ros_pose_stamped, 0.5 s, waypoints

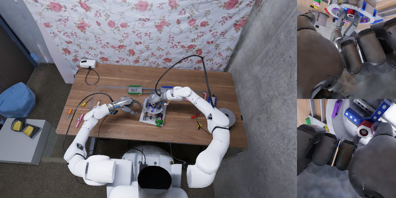R 553 -10 87, 24 -10 -97, -39 -92 0, 38, tips -61 -140 230, -58 -188 232, -21 -142 134, -1 -145 130, 17 -145 120. L 468 102 157, -15 -66 -74, 90 -40 17, 46, tips -81 140 217, -80 198 217, -35 150 115, -15 151 116, 7 157 113. Camera -93 26 1264, 51 0 -86, 5 -100 2
right_pose: {position: {x: 0.5534, y: -0.0100, z: 0.0873}, orientation: {x: 0.971, y: -0.198, z: 0.130, w: 0.024}}
right_gripper: {position: 0.0384}
right_thumb: {thumb_x: -0.0609, thumb_y: -0.1397, thumb_z: 0.2295}
right_index: {index_x: -0.0585, index_y: -0.1877, index_z: 0.2316}
right_middle: {middle_x: -0.0206, middle_y: -0.1418, middle_z: 0.1336}
right_ring: {ring_x: -0.0008, ring_y: -0.1448, ring_z: 0.1301}
right_little: {little_x: 0.0173, little_y: -0.1455, little_z: 0.1196}
left_pose: {position: {x: 0.4681, y: 0.1015, z: 0.1566}, orientation: {x: 0.799, y: 0.481, z: -0.251, w: 0.260}}
left_gripper: {position: 0.0463}
left_thumb: {thumb_x: -0.0809, thumb_y: 0.1396, thumb_z: 0.2168}
left_index: {index_x: -0.0803, index_y: 0.1975, index_z: 0.2168}
left_middle: {middle_x: -0.0354, middle_y: 0.1496, middle_z: 0.1149}
left_ring: {ring_x: -0.0154, ring_y: 0.1512, ring_z: 0.1155}
left_little: {little_x: 0.0074, little_y: 0.1572, little_z: 0.1131}

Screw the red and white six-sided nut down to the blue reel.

right_pose: {position: {x: 0.5579, y: -0.0124, z: 0.0886}, orientation: {x: 0.991, y: -0.026, z: 0.132, w: 0.002}}
right_gripper: {position: 0.0417}
right_thumb: {thumb_x: -0.0605, thumb_y: -0.1405, thumb_z: 0.2294}
right_ring: {ring_x: -0.0009, ring_y: -0.1449, ring_z: 0.1300}
left_pose: {position: {x: 0.4683, y: 0.1015, z: 0.1565}, orientation: {x: 0.799, y: 0.481, z: -0.251, w: 0.260}}
left_gripper: {position: 0.0478}
left_thumb: {thumb_x: -0.0809, thumb_y: 0.1399, thumb_z: 0.2167}
left_index: {index_x: -0.0802, index_y: 0.1971, index_z: 0.2168}
